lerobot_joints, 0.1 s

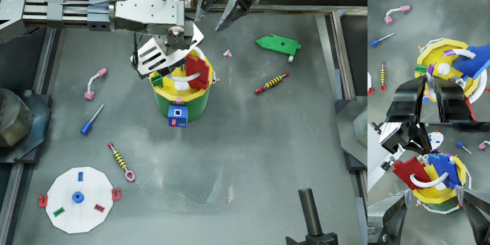R joints -47 21 -4 65 89 -87, 175 -34 229, -71 57 -41, 70 62 -34, 63. L joints 4 17 -12 12 93 -126, 69 63 187, 22 17 -96, 62 -78 1, 9. Camera -374 3 836, 44 2 -90, 3 -100 -1
{"right_j1.pos": -47.3, "right_j2.pos": 21.4, "right_j3.pos": -4.3, "right_j4.pos": 64.7, "right_j5.pos": 88.8, "right_j6.pos": -86.9, "right_grip.pos": 99, "left_j1.pos": 4.0, "left_j2.pos": 17.0, "left_j3.pos": -11.5, "left_j4.pos": 12.5, "left_j5.pos": 92.9, "left_j6.pos": -125.7, "left_grip.pos": 14}

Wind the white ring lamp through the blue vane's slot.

{"right_j1.pos": -47.3, "right_j2.pos": 21.4, "right_j3.pos": -4.3, "right_j4.pos": 64.7, "right_j5.pos": 88.8, "right_j6.pos": -86.9, "right_grip.pos": 99, "left_j1.pos": 3.9, "left_j2.pos": 18.6, "left_j3.pos": -14.0, "left_j4.pos": 10.8, "left_j5.pos": 95.6, "left_j6.pos": -133.0, "left_grip.pos": 0}
